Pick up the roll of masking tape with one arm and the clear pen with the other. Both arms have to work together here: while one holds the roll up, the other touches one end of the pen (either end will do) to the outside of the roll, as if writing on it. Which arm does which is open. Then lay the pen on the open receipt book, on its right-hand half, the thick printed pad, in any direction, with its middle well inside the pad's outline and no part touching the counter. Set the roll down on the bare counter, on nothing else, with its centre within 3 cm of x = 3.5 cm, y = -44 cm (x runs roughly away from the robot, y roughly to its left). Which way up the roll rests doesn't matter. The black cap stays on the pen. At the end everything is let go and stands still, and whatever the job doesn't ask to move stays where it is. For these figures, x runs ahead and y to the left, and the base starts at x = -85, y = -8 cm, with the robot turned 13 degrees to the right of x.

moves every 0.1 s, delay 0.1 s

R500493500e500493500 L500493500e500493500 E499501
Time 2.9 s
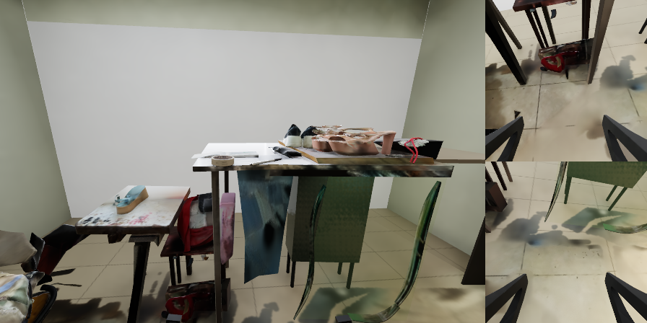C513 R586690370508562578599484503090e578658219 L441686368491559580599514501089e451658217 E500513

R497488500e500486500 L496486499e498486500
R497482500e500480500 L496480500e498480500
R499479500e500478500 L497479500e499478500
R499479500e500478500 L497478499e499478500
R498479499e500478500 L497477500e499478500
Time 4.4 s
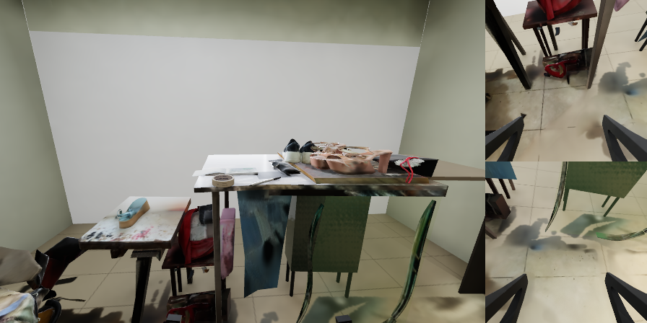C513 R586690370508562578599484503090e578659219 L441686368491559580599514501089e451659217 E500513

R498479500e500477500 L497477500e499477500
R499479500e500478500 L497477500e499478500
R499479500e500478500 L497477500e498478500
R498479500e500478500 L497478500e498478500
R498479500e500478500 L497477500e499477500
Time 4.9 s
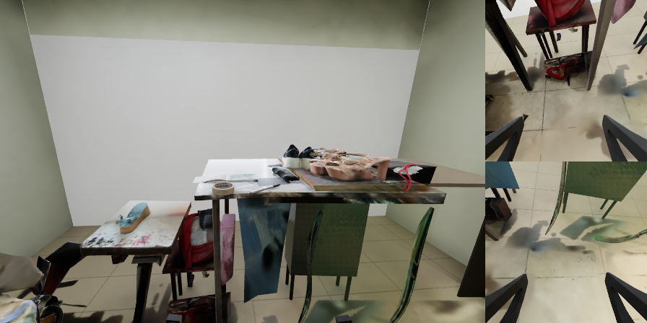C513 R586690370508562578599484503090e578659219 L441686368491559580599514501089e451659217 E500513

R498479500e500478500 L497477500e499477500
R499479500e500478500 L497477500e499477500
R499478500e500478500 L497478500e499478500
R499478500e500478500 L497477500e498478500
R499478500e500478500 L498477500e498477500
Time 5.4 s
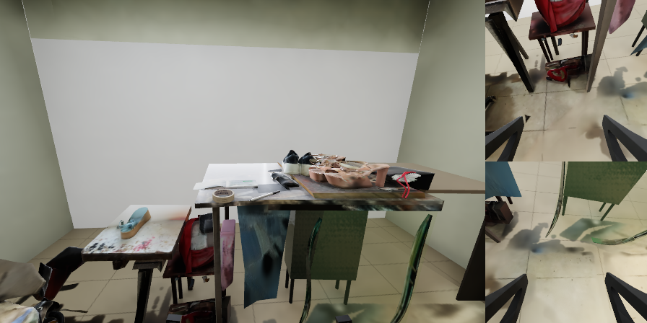C513 R586690370508562578599484503090e578659219 L441686368491559580599514501089e451659217 E500513

R499478500e500477500 L497477500e498477500
R499478500e500477499 L496478499e499477500
R500478500e500478500 L497477500e499478500
R500478500e500478500 L497478500e499478500
R500478499e500478499 L497478500e498478500
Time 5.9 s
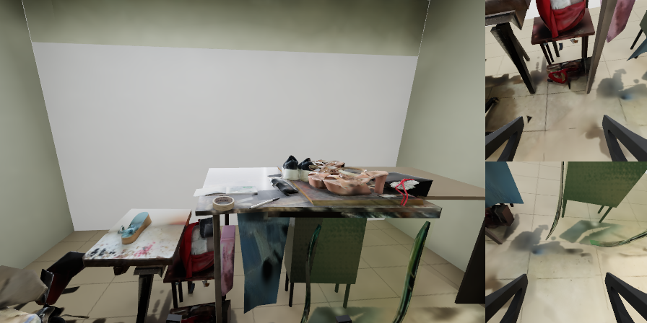C513 R586690370508562578599484503090e578659219 L441686368491559580599514501089e451659217 E500513

R500478500e500478500 L497477500e498477500
R500478500e500477500 L497477500e499477500
R500477500e500477500 L497477500e499477500
R500478500e500478500 L497477500e499478500
R500478500e500478500 L497477500e498478500
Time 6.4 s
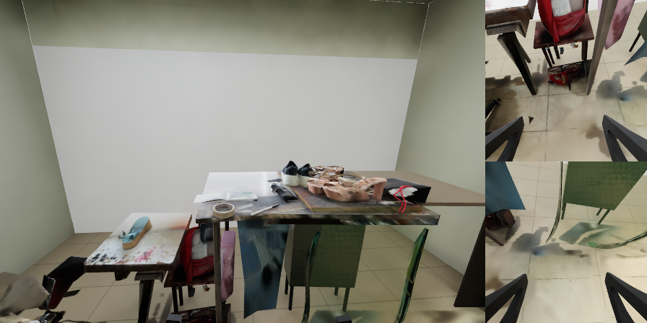C513 R586690370508562578599484503090e578659219 L441686368491559580599514501089e451659217 E500513

R500478500e500478500 L497478500e498478500
R500477500e500478500 L497478500e499477500
R500477500e500478500 L497477500e499477500
R499477500e500478500 L497477500e499477500
R499478500e500478500 L498478500e499478500
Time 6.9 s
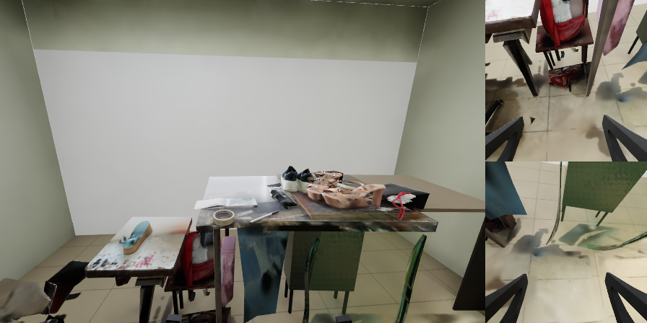C513 R586690370508562578599484503090e578659219 L441686368491559580599513501089e451659217 E500513

R500478500e500478500 L498478500e498478500
R500478500e500478500 L497477500e498477500
R501478500e500477500 L496477500e498477500
R500478500e500477500 L497477500e499477500
R500477500e500478500 L497477500e499478500
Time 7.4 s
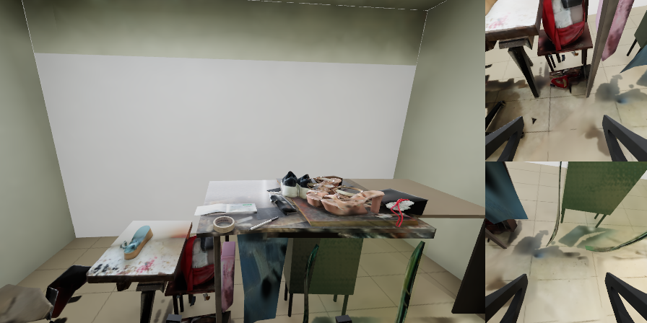C513 R586690370508562578599484503090e578659219 L441686368491559580599513501089e451659217 E500513

R500478500e500478500 L497477500e499478500
R500478500e500478500 L497478500e498478500
R500478500e500478500 L497478500e498477500
R500478500e500477500 L497477500e499477500
R500477500e500477500 L497477500e499477500
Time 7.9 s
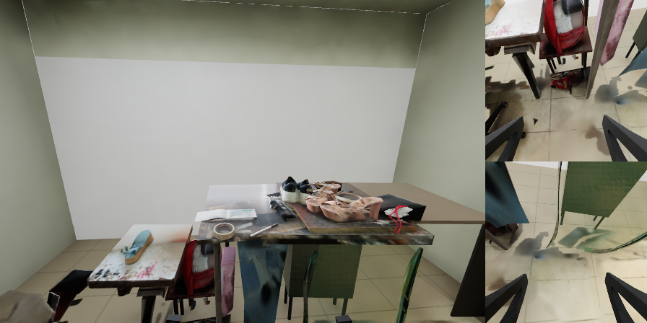C513 R586690370508562578599484503090e578659219 L441686368491559580599513501089e451659217 E500513

R500477500e500478500 L497477500e499478500
R500478500e500478500 L497477500e498478500
R500478500e500478500 L497478500e498478500
R500478500e500478500 L496478500e498477500
R500477500e500478500 L497477500e499477500
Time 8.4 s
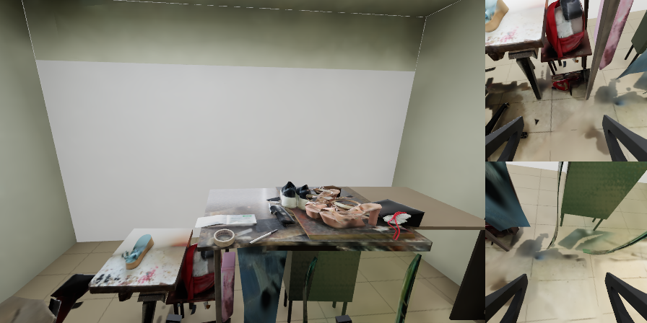C513 R586690370508562578599484503090e578659219 L441686368491559580599513501089e451659217 E500513

R500477500e500478500 L497477500e499477500
R499484500e500484500 L497483500e499484500
R500491500e500491500 L497490500e498491500
R500496500e500496500 L497496500e498496500
Re500498500 L496499499e499497499
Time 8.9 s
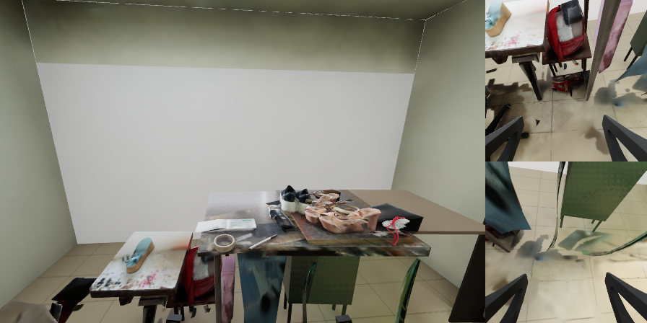C513 R586690370508562578599484503090e578659219 L441686369491559580599513501089e451659217 E500518

Re500498500 L496499499e499498499
Re500498500 L497499499e499498500
L498499500
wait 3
E500658
E500658
E500614
E500540
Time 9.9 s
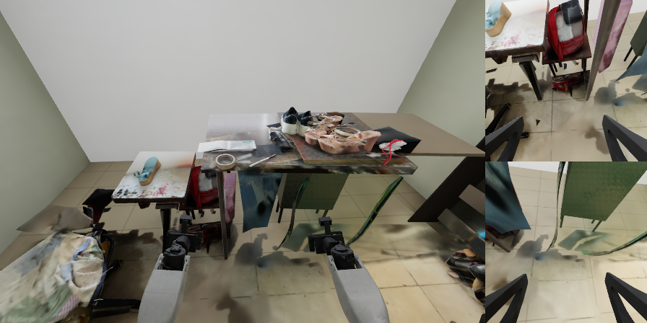C544 R586684366508562578599484503090e578653215 L441680364491559580599513501089e451653213 E500538

hold
hold
hold
R490483499497496506495 L505487498497502496500
R480468498494492512495 L510475497495503492500
R475455500495490514491 L513463499496503490492
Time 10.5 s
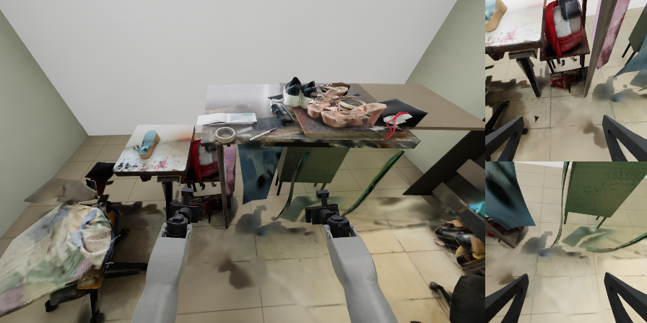C544 R581681363497568574599493510085e582652216 L444678362496565576600508498089e450652214 E500545

R478451503495491513494 L511460502496503491492
R478453502494491514491 L512464499495504490492
R490470500496493507495e596471517 L508476501498502494500
R486466497493491510500e601462523 L505475498496503494500e407477514
R480458495492486508495e607451532 L505469496493504492495e400469520
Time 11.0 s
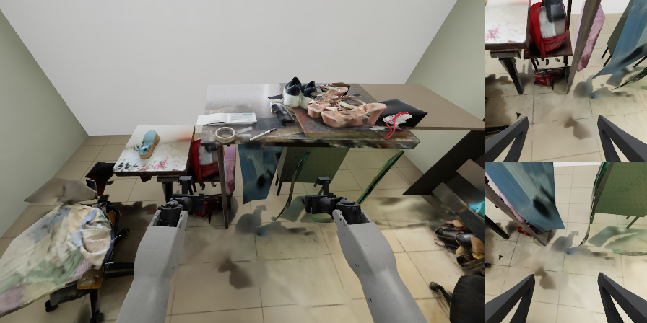C544 R572666365479569569598511519073e599647223 L448665363507568573600495495078e439650218 E500545

R475450494492481506495e611439542 L509460496492505490495e396460528
R474443495493477501492e615425552 L513451496492508494493e394451536
R474440493494473496495e615412560 L514446494493510498500e395443541
R473439491494470493493e611401566 L515444492493512501493e398436545
R473436490494468490500e605391571 L516441490493513504495e402430549
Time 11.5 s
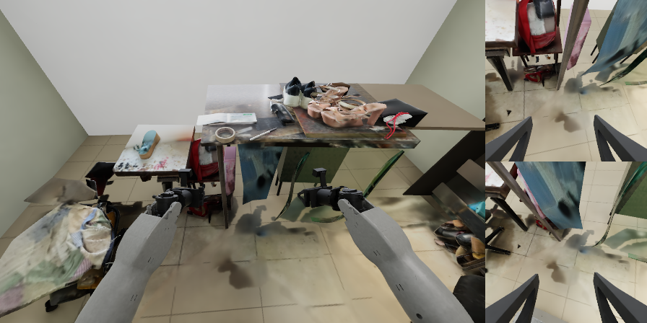C544 R562654365464570561592515537061e621636233 L453654363517570569599488489067e414641225 E500545

R476434490494466488493e596383575 L516439490493514505493e408424552
R478431489495465487500e588375577 L515436490493514507500e414419555
R478430488495463485493e579367579 L514435490494514508494e421415556
R478427487495462484500e571359581 L513434491494514509500e429412556
R479425486494460483493e563352582 L511433491495514509493e437410554
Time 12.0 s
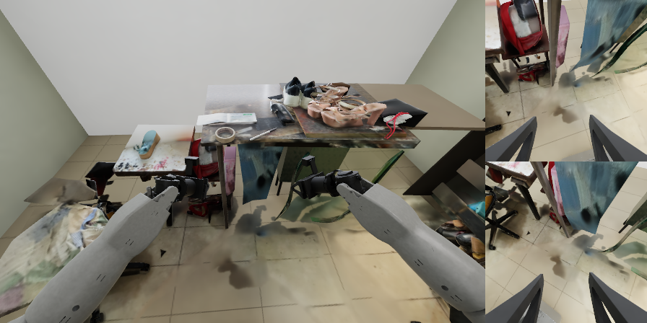C544 R551642365454573551581510558049e636619249 L461639361523574563596490476057e393625238 E500545

R487433486494465484500e557359572 L506447492496510507495e448420544
R487428485494462483500e551354574 L507446492496510507500e456422542
R487423485494459481500e544347576 L508443492496511508495e460420543
R493429486495463482500e540355567 L504452495497508506495e467429535
R492424486495460481500e532352569 L507448495497509506500e471427536
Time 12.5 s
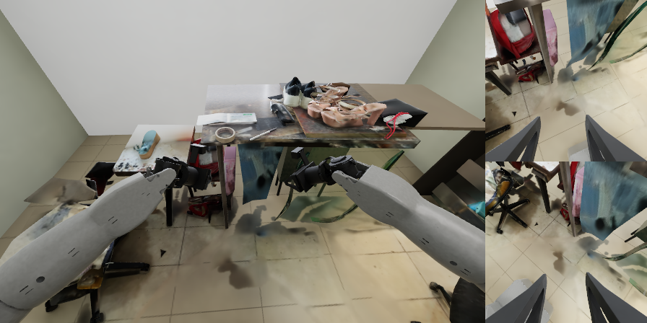C544 R542633364449575542569506572045e642605261 L466626360526578557594494465048e381607250 E500545

R498430487495465482491e530358560 L504457496498507505500e475434529
R496424487495462480491e523355563 L506452496498508506500e478432531
R501430488495466481500e521362555 L504459497498507505500e481439525
R498424489496462480500e513358558 L507453497498508505500e484435528
R503430491496466481500e512369551 L505460498498506504500e488447522
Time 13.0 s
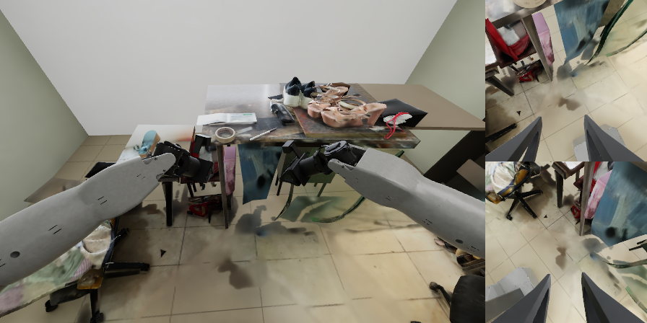C544 R536625361446578532555504583035e644592271 L469617358527581553591497458048e376592258 E500545

R507436492496470482500e511379543 L502468499499505503500e491458516
R511442493497474484500e510390536 L500474500500503502500e493469511
R514448495497478485500e509401530 L499481501e495480506
R516454496498481486500e508413524 L498488502
R517459498498485488500e507424518
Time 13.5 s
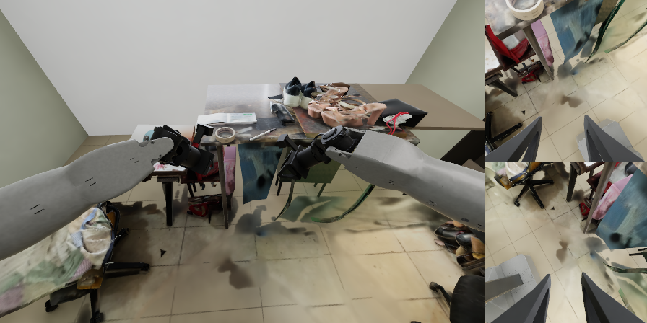C544 R533618360447582522541502591035e645577278 L469608359526581552589500455048e373581262 E500545

R516465499499488490500e506436514
R515470500499491492500e505448510
R513475502500494494500e504460506
R510481503501496496500e503473503
R506486505e502485501
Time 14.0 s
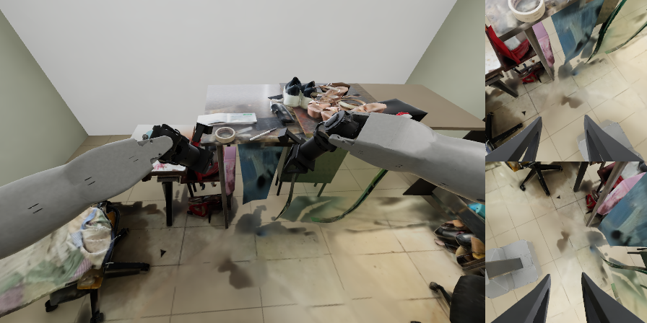C544 R537611359453587515532501595035e646564282 L469608359526581552589500455048e373581262 E500545

R503492504
hold
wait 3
B505501500
B510502500
B514503501
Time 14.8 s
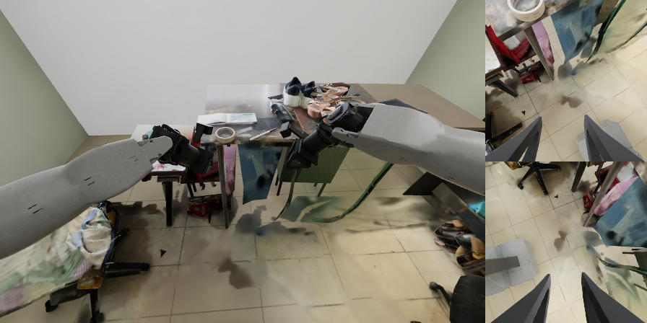C544 R537608360453587517532499595035e647561283 L469609358526582552589500455048e373581263 E500545

B518503500
B519504500
B519504500
B520504500
B519504500
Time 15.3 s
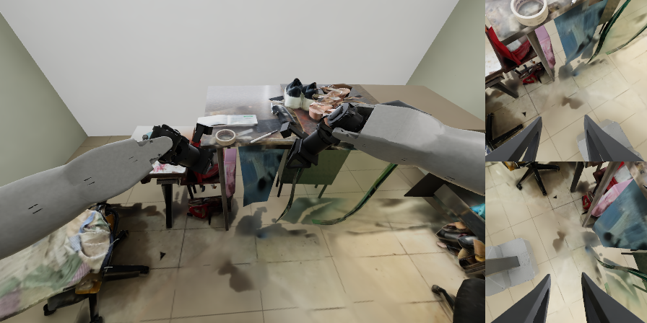C544 R537608360453587517532499595035e647561282 L469609358526582552589500455048e373581262 E500545

B520504500
B519504500
B519504500
B519504500
B519504500
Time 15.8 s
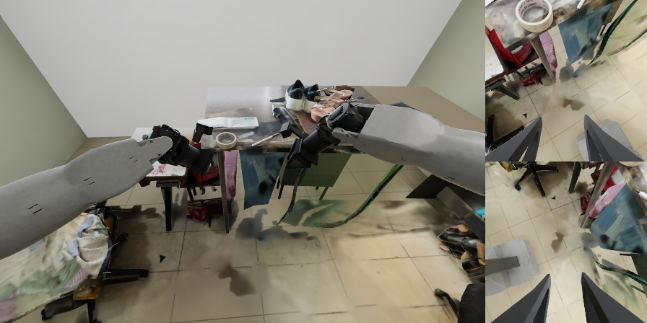C544 R537608360453587517532499595035e647561282 L469609358526582552589500455048e373581262 E500545

B520504500
B520504500
B520504500
B519503500
B519503500
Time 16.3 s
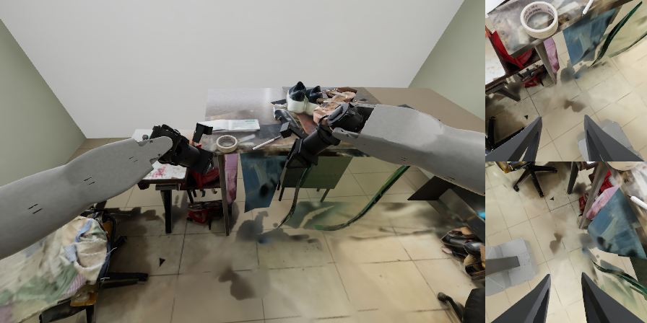C544 R537608360453587517532499595035e647561282 L469609358526582552589500455048e373581262 E500545

B519504500
B519504500
B519504500
B519504500
B519504500
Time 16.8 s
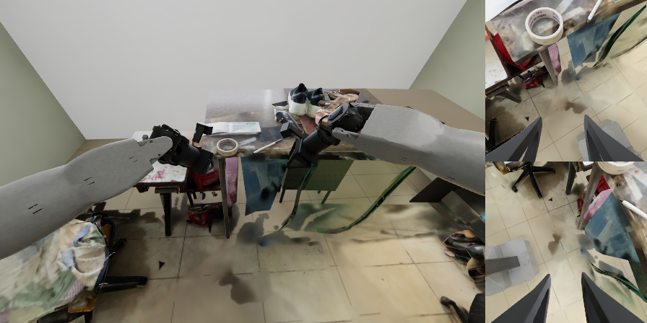C544 R537608360453587517532499595035e647561282 L469609358526582552589500455048e373581262 E500545

B520504500
B520504500
B520504500
B520504500
B519504500
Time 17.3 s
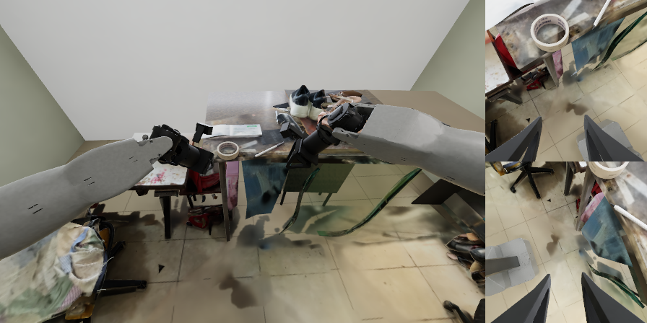C544 R537608360453587517532499595035e647561282 L469609358526582552589500455048e373581262 E500545

B519504500
B519504500
B519504500
B519504500
B519504500
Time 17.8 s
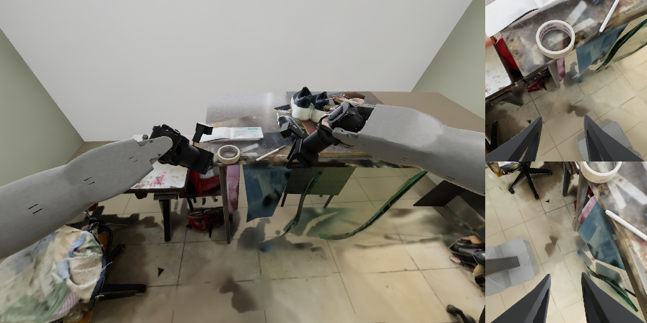C544 R537608360453587517532499595035e647561282 L469609358526582552589500455048e373581262 E500545

B519504500
B519504500
B519504500
B520504500
B520504500
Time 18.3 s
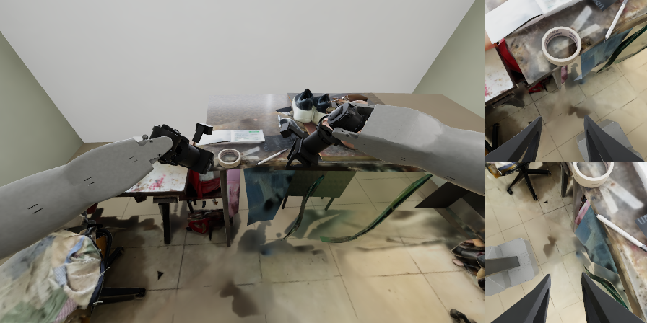C544 R537608360453587517532499595035e647561282 L469609358526582552589500455048e373581262 E500545

B520504500
B519504500
B519503500
B519503500
B519503500
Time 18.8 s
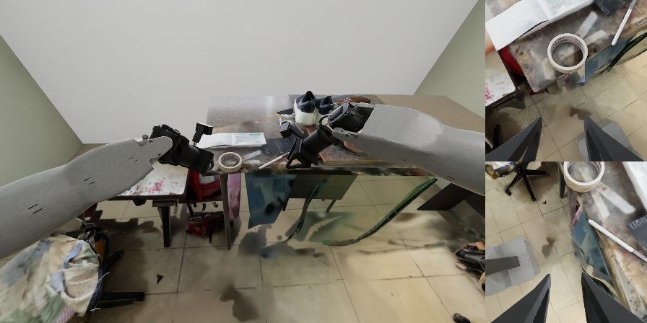C544 R537608360453587517532499595035e647561282 L469609358526582552589500455048e373581262 E500545

B519504500
B519504500
B519504500
B520504500
B520504500
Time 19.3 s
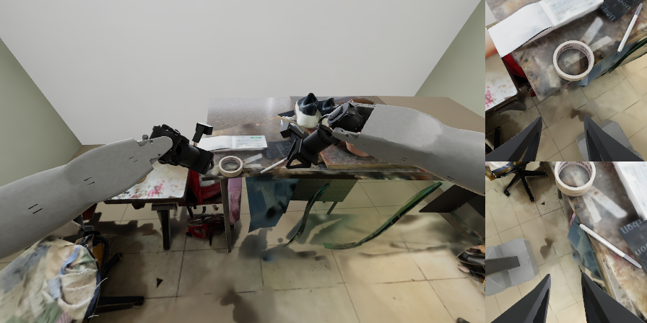C544 R537608360453587517532499595035e647561282 L469609358526582552589500455048e373581262 E500545

B520504500
B519504500
B519504500
B519504500
B519504500
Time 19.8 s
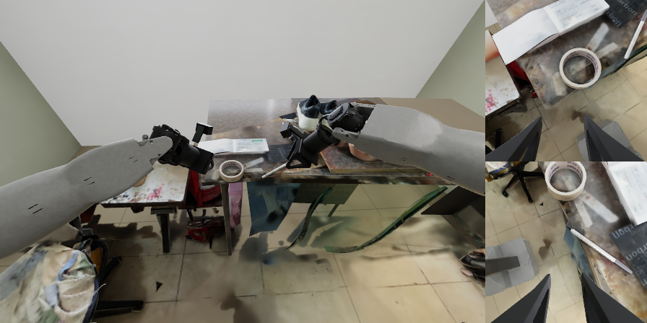C544 R537608360453587517532499595035e647561282 L469609358526582552589500455048e373581262 E500545

B519504500
B519504500
B519504500
B520504500
B520504500
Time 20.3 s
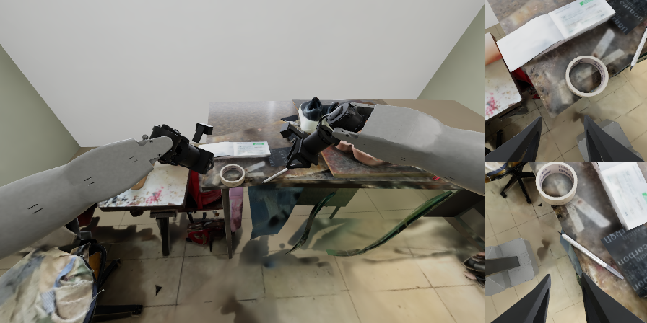C544 R537608360453587517532499595035e647561282 L469609358526582552589500455048e373581262 E500545

B520504500
B519504500
B519504500
B514503500
B509502500
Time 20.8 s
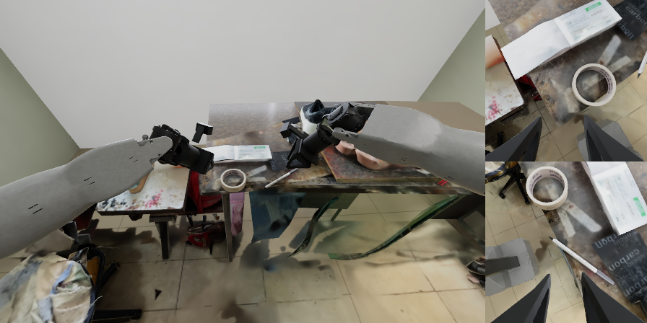C544 R537608360453587517532499595035e647561282 L469609358526582552589500455048e373581261 E500545

B505501500
hold
hold
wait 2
L510508508
L519517515
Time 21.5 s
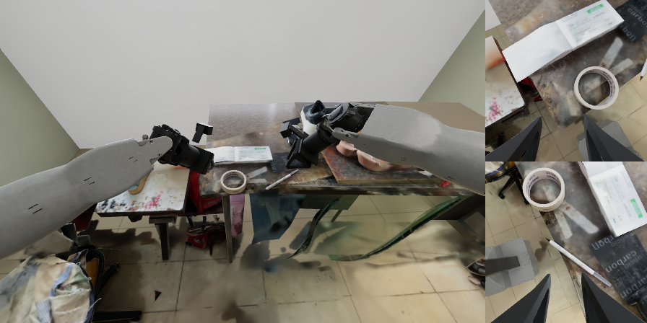C544 R537608360453587517532499595035e647561282 L469609359526582552589500455048e374581263 E500545

L520515511e512498519
L521518509e511494519
L516514515
L514508519
L514510513e510493517
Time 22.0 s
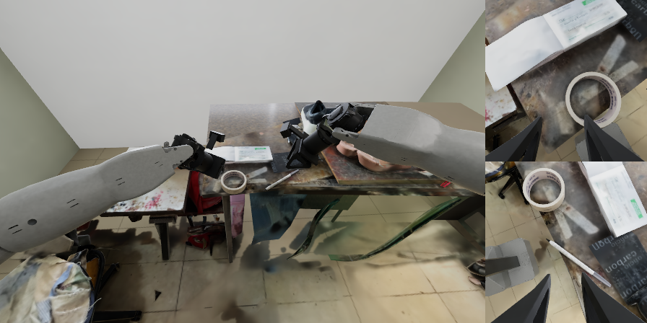C544 R537608360453587517532499595035e647561282 L478619365526582551589500455048e378582270 E500545

L510513505e504487513
L505509505
L501501509
L501503506
L503506502e501486507
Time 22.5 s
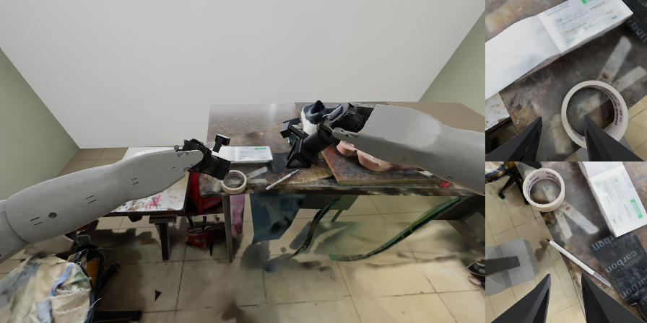C544 R537608360453587517532499595035e647561282 L481625367526582551589500454048e380580273 E500545

L504507501e500483508
L502503504
L500496508
L501498505
Le501491505
